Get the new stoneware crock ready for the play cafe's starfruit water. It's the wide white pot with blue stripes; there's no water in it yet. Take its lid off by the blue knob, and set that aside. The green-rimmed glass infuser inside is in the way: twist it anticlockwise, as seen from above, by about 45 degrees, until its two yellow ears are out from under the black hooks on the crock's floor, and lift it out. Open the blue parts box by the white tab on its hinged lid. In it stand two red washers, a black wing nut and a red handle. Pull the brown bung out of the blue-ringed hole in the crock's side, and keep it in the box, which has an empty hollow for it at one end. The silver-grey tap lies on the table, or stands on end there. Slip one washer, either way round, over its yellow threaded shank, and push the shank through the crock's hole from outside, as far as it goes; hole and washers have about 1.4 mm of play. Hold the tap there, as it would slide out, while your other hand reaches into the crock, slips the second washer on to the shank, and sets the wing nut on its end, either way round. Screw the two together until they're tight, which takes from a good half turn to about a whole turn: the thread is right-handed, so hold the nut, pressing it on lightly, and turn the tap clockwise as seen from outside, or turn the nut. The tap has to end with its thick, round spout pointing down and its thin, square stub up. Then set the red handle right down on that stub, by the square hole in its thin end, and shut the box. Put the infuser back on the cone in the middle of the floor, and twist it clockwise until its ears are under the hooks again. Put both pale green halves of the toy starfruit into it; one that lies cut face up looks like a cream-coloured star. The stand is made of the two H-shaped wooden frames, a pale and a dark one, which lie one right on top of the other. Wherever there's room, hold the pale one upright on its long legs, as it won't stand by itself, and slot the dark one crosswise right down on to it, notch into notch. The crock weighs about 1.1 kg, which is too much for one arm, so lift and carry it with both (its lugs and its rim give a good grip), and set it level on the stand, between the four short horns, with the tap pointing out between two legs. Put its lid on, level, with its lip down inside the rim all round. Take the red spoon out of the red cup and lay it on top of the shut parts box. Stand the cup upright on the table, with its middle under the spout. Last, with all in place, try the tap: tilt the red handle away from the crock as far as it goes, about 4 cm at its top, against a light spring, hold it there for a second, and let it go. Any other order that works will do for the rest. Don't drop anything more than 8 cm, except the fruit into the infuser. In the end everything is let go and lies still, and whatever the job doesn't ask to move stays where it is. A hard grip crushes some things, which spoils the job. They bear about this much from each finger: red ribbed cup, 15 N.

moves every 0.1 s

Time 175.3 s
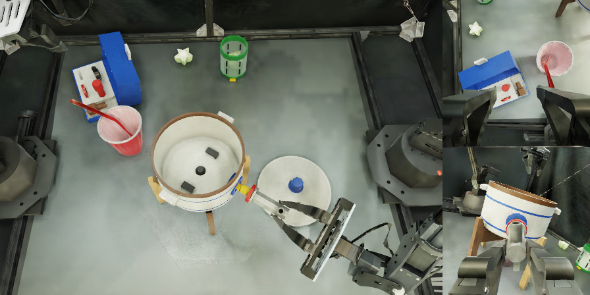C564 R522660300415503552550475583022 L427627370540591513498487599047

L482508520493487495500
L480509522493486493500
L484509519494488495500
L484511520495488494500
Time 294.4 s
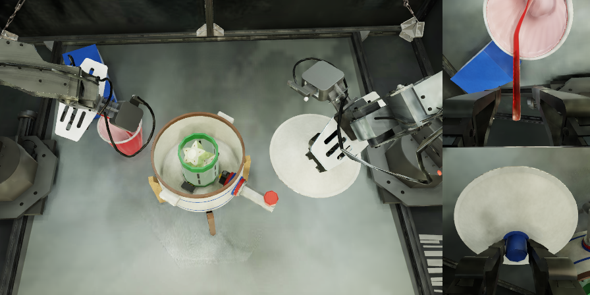C564 R538642325475592531422500438025 L423662355479590538534471589037

R498458499
R498452500499499501490
R498464499
R494465500
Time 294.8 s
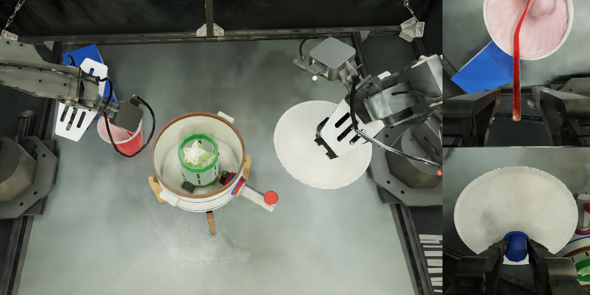C564 R538630325476592530423500437025 L423662355479590538534471589037

R491461501499498501490
R490462502
R479468501499496501490
R468474501499494501490
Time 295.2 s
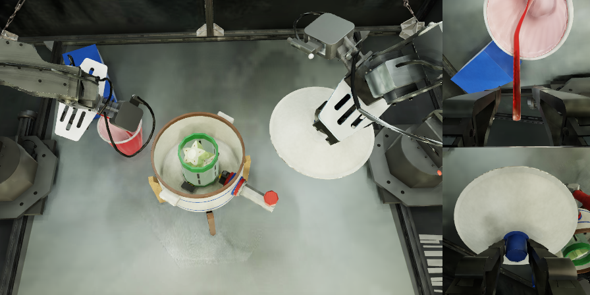C564 R533620325476593528425500434025 L423662355479590538534471589037

R471480501499495501490
R467487500499495502490
R462491499499493502490
R456493499499492502490
